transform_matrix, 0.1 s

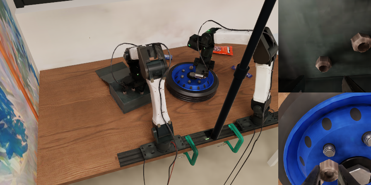R 301 -83 126, -2 -1 -100, 60 80 -2, 20. L 382 241 51, 0 -18 -98, 100 6 -2, 41. Camera -487 511 912, 68 -21 -70, -29 -96 0
right matrix: -0.801 0.598 -0.016 0.301 0.598 0.801 -0.009 -0.083 0.008 -0.017 -1.000 0.126; gripper: 0.020
left matrix: -0.062 0.998 -0.005 0.382 0.982 0.061 -0.179 0.241 -0.179 -0.016 -0.984 0.051; gripper: 0.041

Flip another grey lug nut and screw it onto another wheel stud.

right matrix: -0.801 0.598 -0.014 0.298 0.599 0.801 -0.012 -0.084 0.004 -0.018 -1.000 0.108; gripper: 0.013
left matrix: -0.071 0.997 -0.005 0.377 0.983 0.069 -0.171 0.236 -0.170 -0.017 -0.985 0.032; gripper: 0.042
